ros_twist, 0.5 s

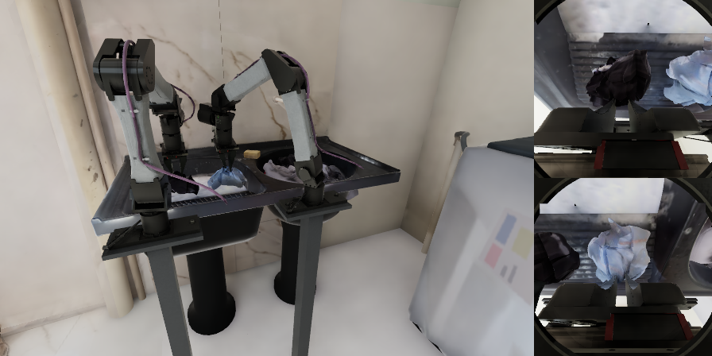R 259 -8 60, 15 0 -99, 1 -100 0, 14. L 248 170 61, 16 1 -99, 1 -100 -1, 23. Camera -583 138 384, 86 -31 -40, -34 -94 0

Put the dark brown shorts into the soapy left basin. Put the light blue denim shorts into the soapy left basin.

right_twist: {linear: {x: 0.045, y: 0.014, z: -0.006}, angular: {x: -0.01, y: -0.10, z: 0.00}}
right_gripper: {position: 0.000}
left_twist: {linear: {x: 0.049, y: 0.013, z: -0.008}, angular: {x: -0.01, y: -0.08, z: -0.01}}
left_gripper: {position: 0.000}
